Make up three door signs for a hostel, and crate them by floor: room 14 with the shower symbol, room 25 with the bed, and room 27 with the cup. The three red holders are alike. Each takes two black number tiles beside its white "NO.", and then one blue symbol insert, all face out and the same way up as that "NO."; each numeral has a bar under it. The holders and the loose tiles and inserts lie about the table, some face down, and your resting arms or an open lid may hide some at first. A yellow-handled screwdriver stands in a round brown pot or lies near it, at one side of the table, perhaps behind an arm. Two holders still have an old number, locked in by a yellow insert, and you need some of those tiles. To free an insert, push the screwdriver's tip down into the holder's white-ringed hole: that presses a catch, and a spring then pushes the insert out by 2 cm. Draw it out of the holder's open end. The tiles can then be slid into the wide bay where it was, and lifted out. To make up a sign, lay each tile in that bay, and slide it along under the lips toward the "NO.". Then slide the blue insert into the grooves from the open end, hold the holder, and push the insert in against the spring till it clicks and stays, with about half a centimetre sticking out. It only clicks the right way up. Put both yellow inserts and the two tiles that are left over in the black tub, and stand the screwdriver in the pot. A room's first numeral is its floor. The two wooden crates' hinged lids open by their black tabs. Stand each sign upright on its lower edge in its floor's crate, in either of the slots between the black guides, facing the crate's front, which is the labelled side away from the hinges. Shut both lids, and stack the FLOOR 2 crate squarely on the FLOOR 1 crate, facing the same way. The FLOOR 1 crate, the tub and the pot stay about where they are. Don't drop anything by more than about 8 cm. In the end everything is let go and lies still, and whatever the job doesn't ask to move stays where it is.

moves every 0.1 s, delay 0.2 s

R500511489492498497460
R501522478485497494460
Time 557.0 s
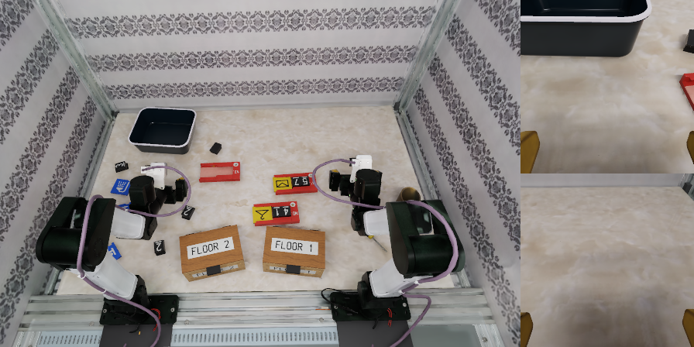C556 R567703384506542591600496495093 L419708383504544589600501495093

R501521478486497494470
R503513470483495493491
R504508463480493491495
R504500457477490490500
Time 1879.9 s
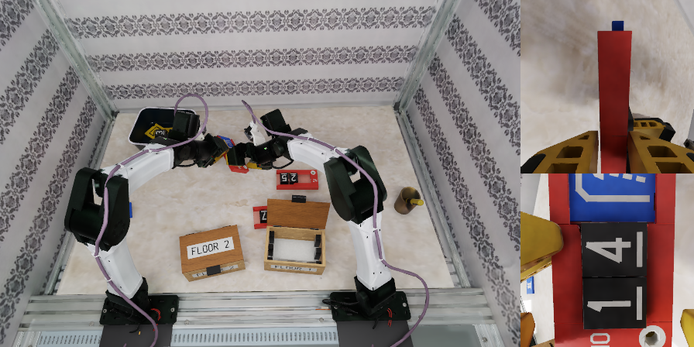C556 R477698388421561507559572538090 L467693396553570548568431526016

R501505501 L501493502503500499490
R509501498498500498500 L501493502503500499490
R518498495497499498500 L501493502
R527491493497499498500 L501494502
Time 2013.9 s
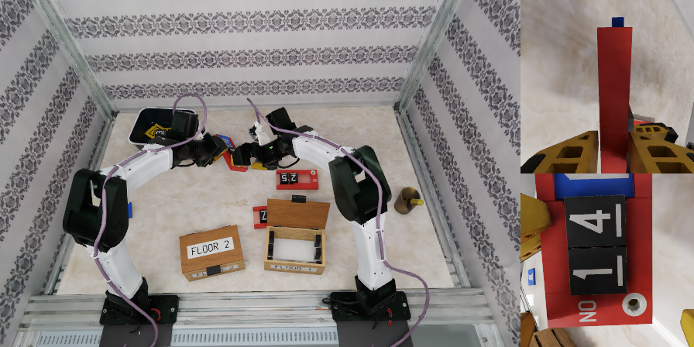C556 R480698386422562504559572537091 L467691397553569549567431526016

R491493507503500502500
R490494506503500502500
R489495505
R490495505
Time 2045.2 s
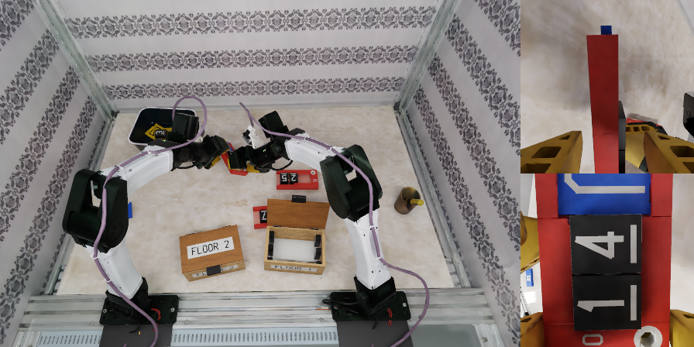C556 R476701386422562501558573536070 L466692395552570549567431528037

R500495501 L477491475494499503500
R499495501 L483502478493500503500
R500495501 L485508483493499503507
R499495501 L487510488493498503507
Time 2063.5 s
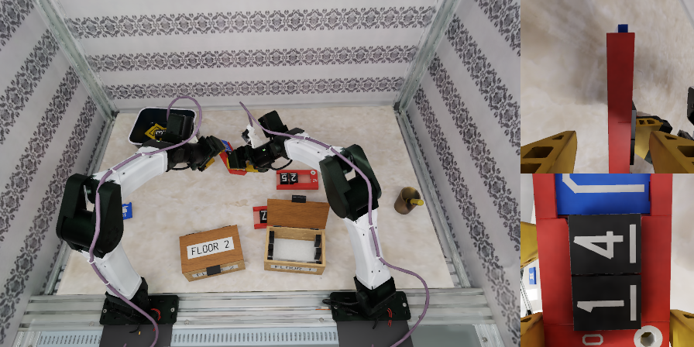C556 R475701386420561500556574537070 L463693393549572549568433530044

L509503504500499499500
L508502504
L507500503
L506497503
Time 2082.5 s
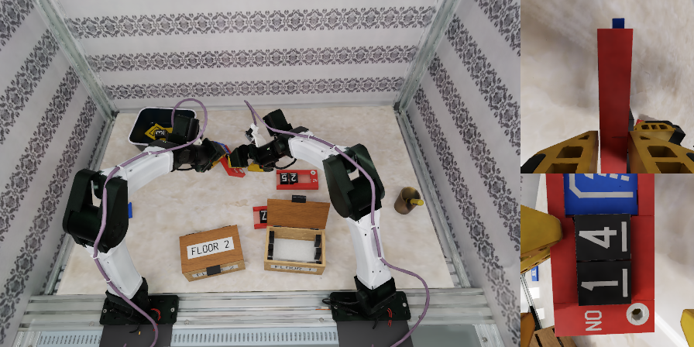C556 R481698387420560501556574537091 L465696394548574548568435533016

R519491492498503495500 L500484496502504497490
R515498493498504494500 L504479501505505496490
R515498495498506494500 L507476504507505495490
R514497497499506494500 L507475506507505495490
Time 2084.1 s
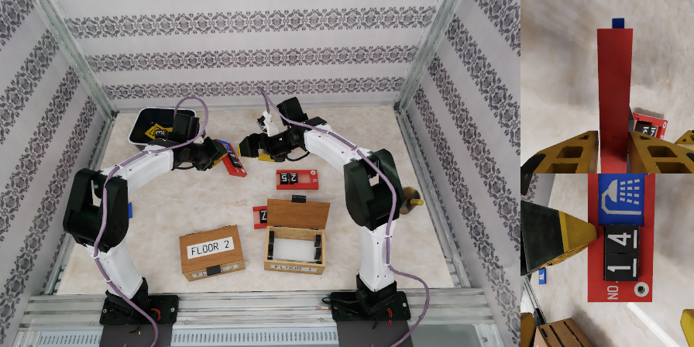C556 R487686387420560508558572539091 L467694394552572546569433528016

R500517500497502496500 L504486510505501497490
R500516500497501497500 L503490507504501498490
R500514500497501498500 L501496503
R501511499
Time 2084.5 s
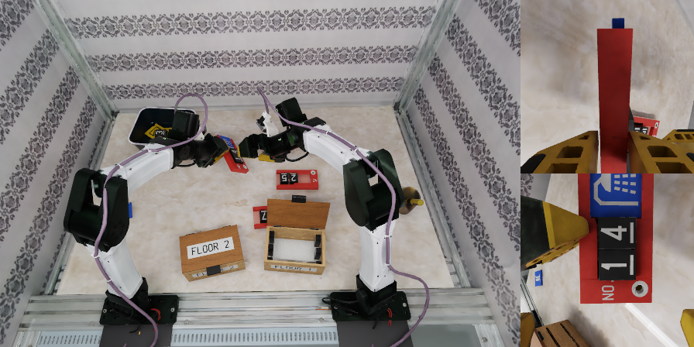C556 R487687387422561509560571538091 L468691396554569548567430524016

R501505499
hold
R499498500
R499498500
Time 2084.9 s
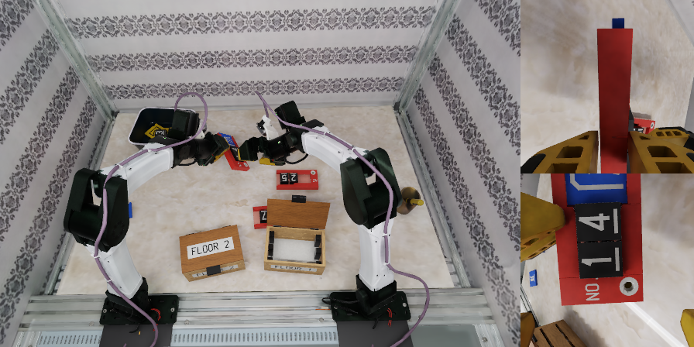C556 R487691387423563508562570536091 L469690397555568549567429523016

R499498500
R499498500
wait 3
R493501503501500501500
R486503506503500502500
R482507506503499502500
R483510505
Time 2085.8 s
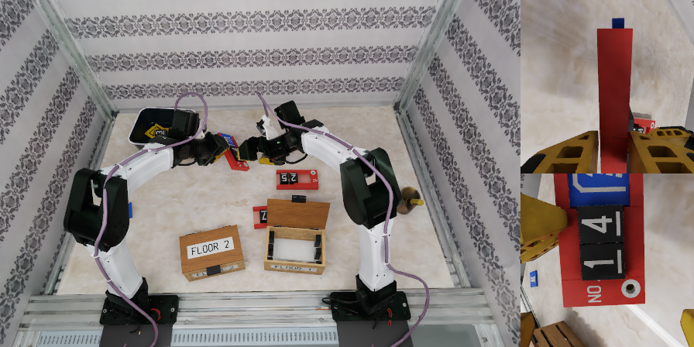C556 R486691387423563508561571536091 L469690397555568549567429523016

R487510505
R490507506
R494504506
R494505505501501500500
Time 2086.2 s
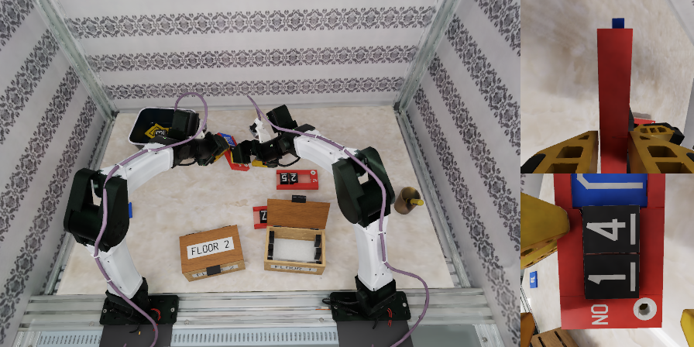C556 R480694387421561507559571538091 L469690397555568549567429523016

R495506505
R494508504
R494509503500500499500
R495506504
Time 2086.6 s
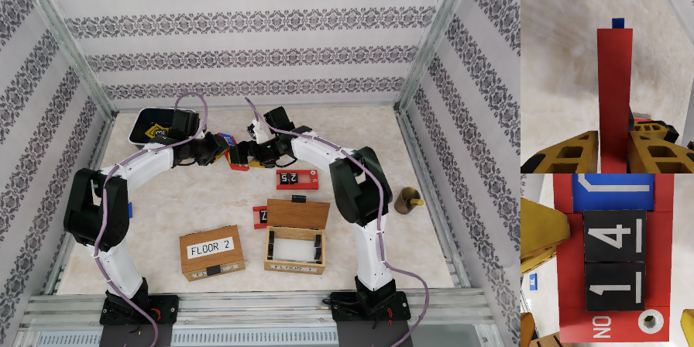C556 R479695387421561507559571538091 L469690397555568549567429523016

R497503504
R499500505
R499498506
R499497506
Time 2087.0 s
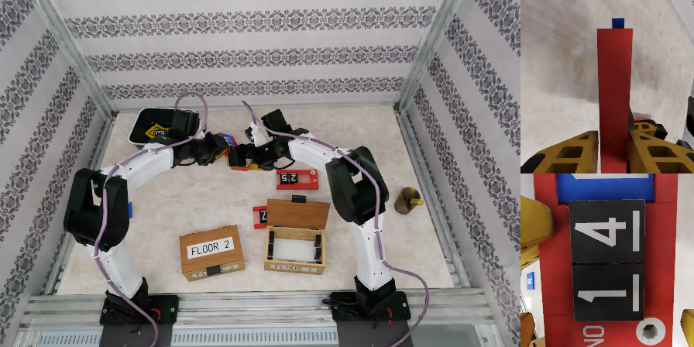C556 R478698386422562506559571538091 L469690397555568549567429523016

R499497506
R499497506
R499496505
R499496504
R500497503
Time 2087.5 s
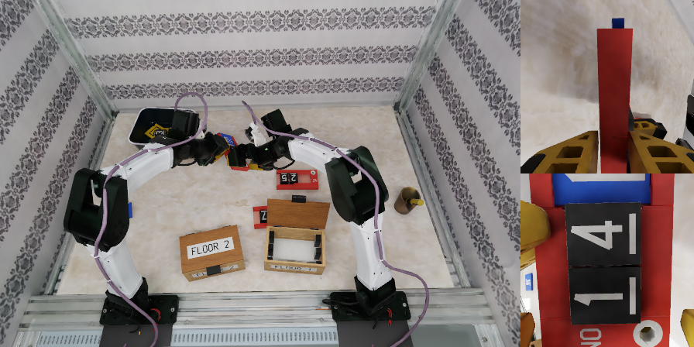C556 R478698387422562507560571538091 L469690397555568549567429523016

R500498502
hold
hold
hold
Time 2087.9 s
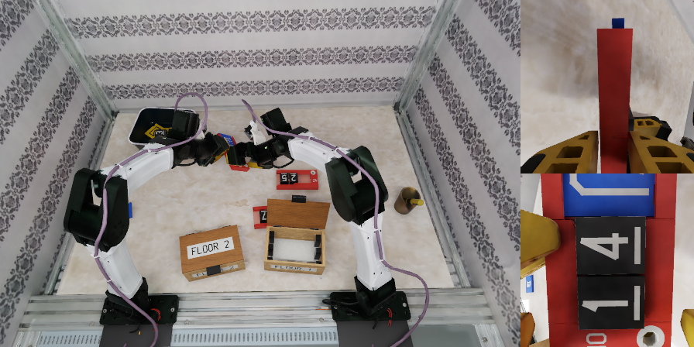C556 R477697388422562507559571538091 L469691397555568549567429523016

hold
R501501500499500500469
R500500500499500500469
R501500500499500500484
R500498499500500501490
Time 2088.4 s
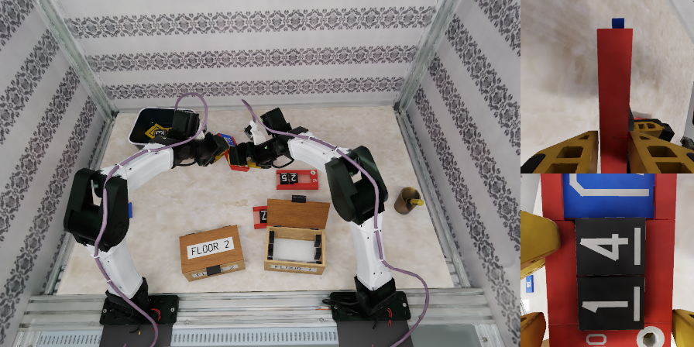C556 R477697388422562508560570538070 L468691397555568548567429523016

R500498499500500501490
R500498499500500501490
R500498499
R500498499
L500499500500500500522
L500499500500500500522
L500499500500500500517
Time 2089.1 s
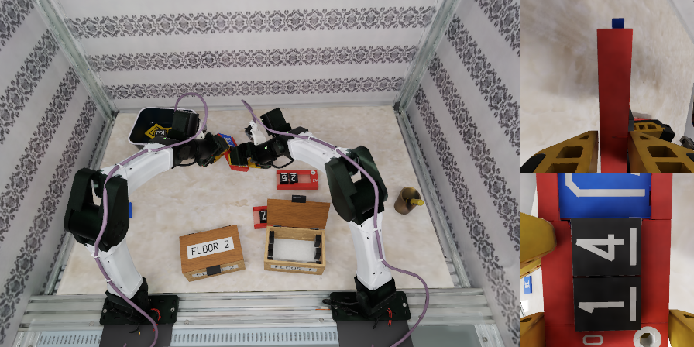C556 R477697388422562508560570538070 L468691397555568549567429523018

hold
hold
hold
L494497493498500501500
R499498499 L487494487496500501500
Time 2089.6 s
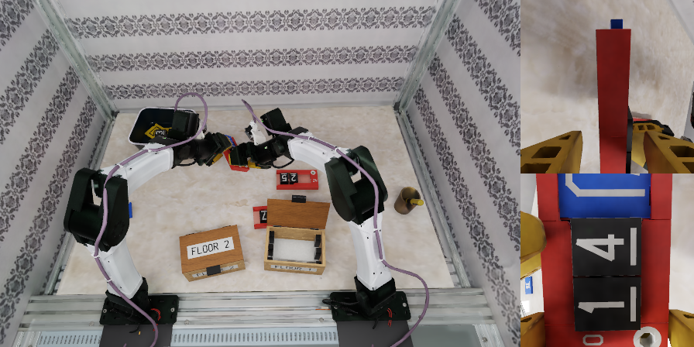C556 R477698388422562508560571537070 L468691397555568549567429523037

R499497500 L480485481497500501500
R499496500 L476478477497500501500
R499496500 L479473475
R499496500 L487480477
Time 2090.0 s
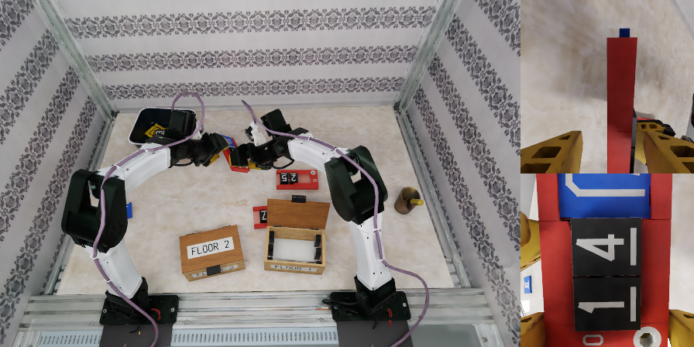C556 R478698388422562507560571537070 L464688395553569549568431525037

R499496500 L490487481498501500508
R500496500 L492490484499500501508
R500496500 L492490487
R500496499 L495493490
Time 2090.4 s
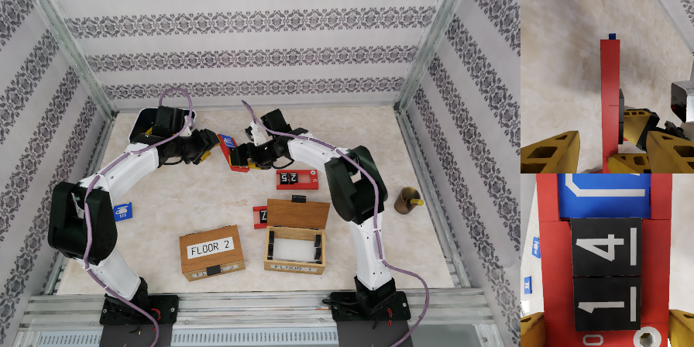C556 R477698388422562508560571537070 L461682393553568551568430523042

R499497499 L498498493
R500497500 L501501495
R500497500 L503503496
R500497500 L505505497499500500500
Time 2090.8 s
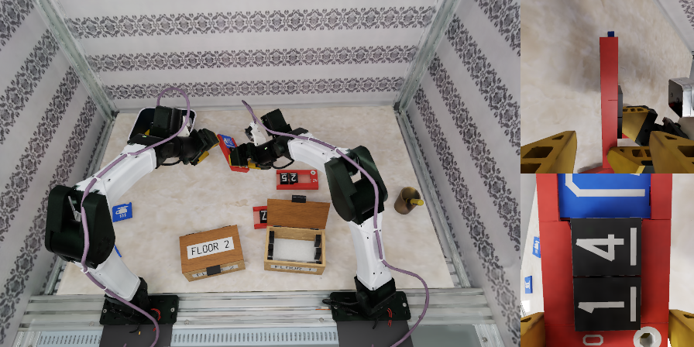C556 R477698388422562507560571537070 L460681392553568551568430523044

R500497500 L503505498
R500497500 L503505498
R500497500 L503505498
R500497500 L503505497
R500497500 L503505497
R500497500 L503506497
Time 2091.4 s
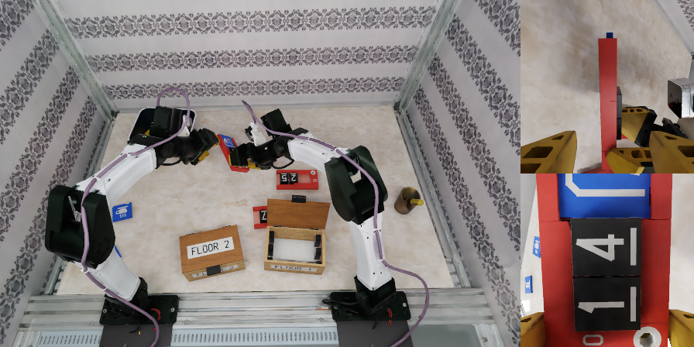C556 R477698388422562507560571538070 L460681392553568551568430523044

R500497500 L502505498
R500497500 L501503499
R500498500
R500498500
hold
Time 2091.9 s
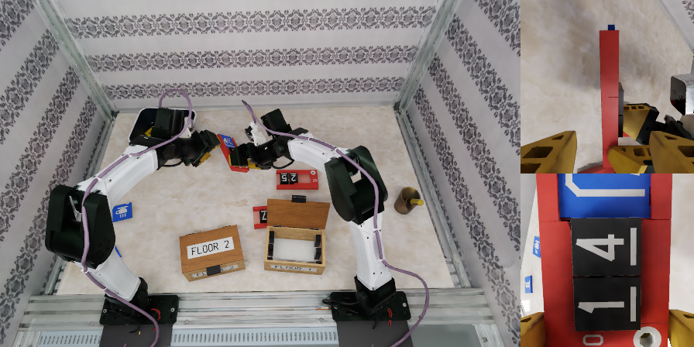C556 R477698388422562507560571538070 L461682391553568550568430523044

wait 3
L505504505
L510508509501501499500
L513512511
L513511512500501499500
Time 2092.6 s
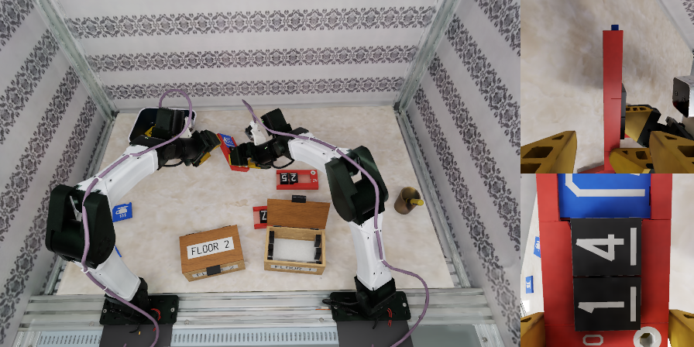C556 R477697388422562508559571538070 L462683391553568550568430524044

L511507511
L509504510
L506498510
L506496510
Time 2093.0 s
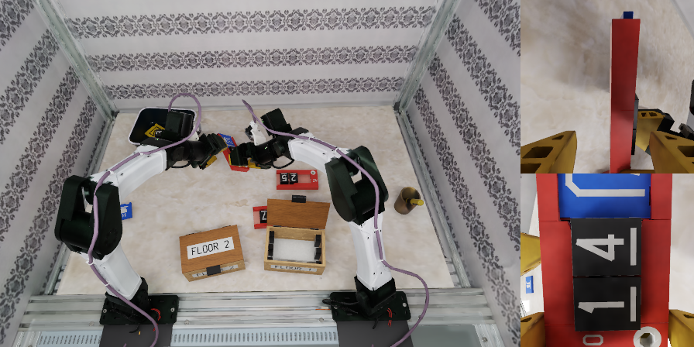C556 R477697388422562508559571538070 L465689393554570548568431525044

L506496510
L506499509502500499500
L506500509
L505499509501500499500
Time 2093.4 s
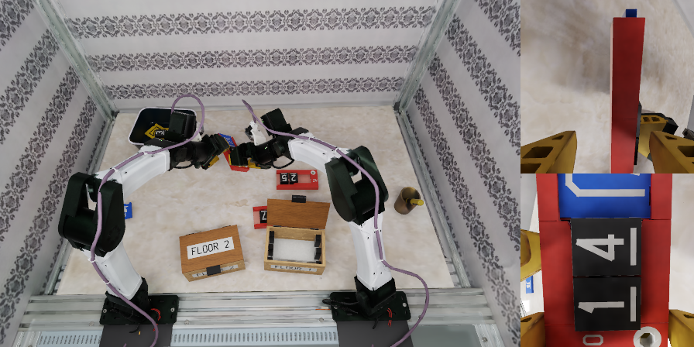C556 R477697388422562508559571538070 L467691394554569548568431524044

L504496508
L503493507
L503490507
L503490507
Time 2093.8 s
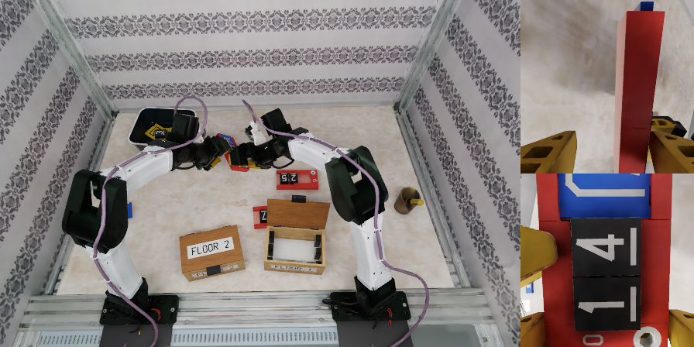C556 R477697388422562508559571538070 L467693394554570547568431525044

L503490507
L502493505
L501497502
hold
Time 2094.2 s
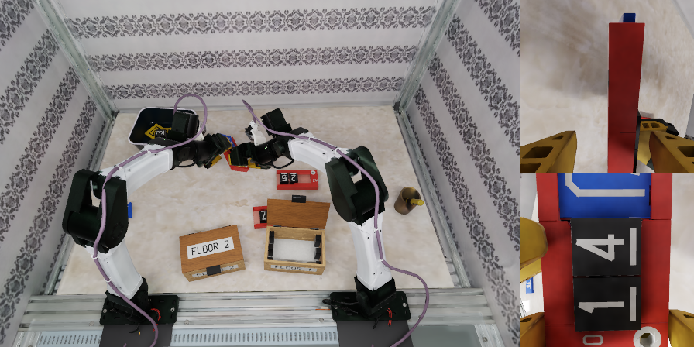C556 R477697388422562508559571538070 L468690396554568549567430524044

hold
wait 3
L500500500500501501464
L500500500500500501464
L500500500500500500481
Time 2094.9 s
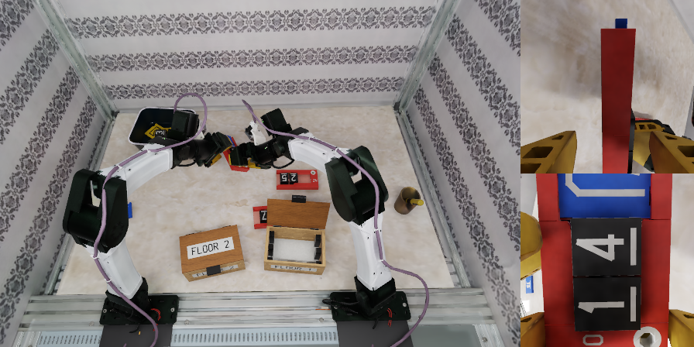C556 R477697388422562508559571538070 L468691396554568549567430524035

L500501499499500500493
L500501499499500500493
L500501499499500500493
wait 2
R500500500499500500522
R500500500499500500522
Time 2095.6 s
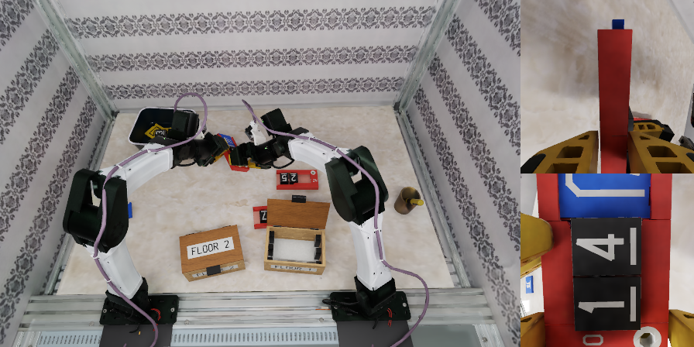C556 R477697388422562508559571538070 L468690396554568549567430523016

R500501500499500499515
L501494501
L501492502503500499490
L501492503503501499490
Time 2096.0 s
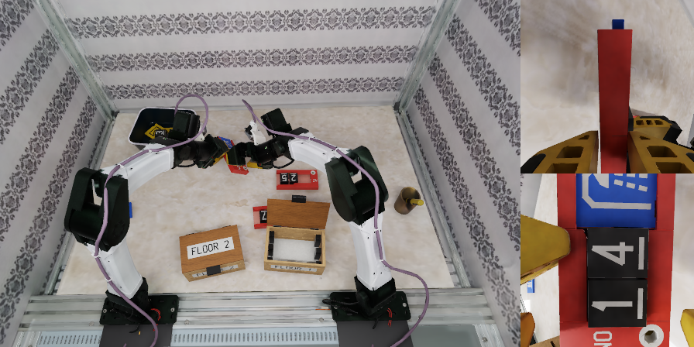C556 R477697388421561508559571538091 L468693396553571547568432526016

R510499497 L501492503503500499490
R518495495497499497500 L501492503503500499490
R527488493497500498500 L501492503
R531485493496500498500 L501492502
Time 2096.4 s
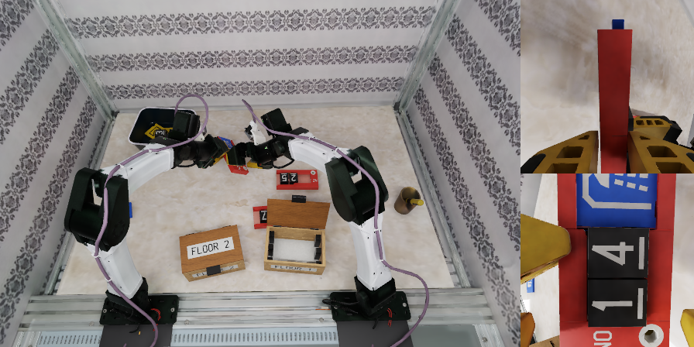C556 R478696387421561507559571539091 L468693396553571547568432526016

R531485494496501499500 L501493502
R524492491495500498500 L501493502
R519499491495501498500 L501493502
R516503492495502498500 L501494501
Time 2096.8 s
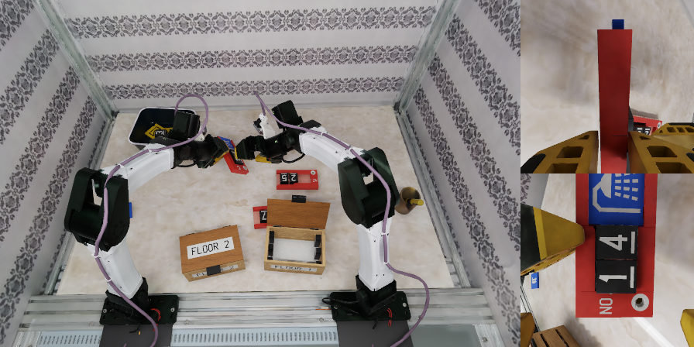C556 R485689388421561509559570540091 L468693396553570547568431526016

R513505493495502498500 L500495501
R509509493495502498500 L500495500
R503514492494501498500 L500496500
R500518491494500498500 L500496500
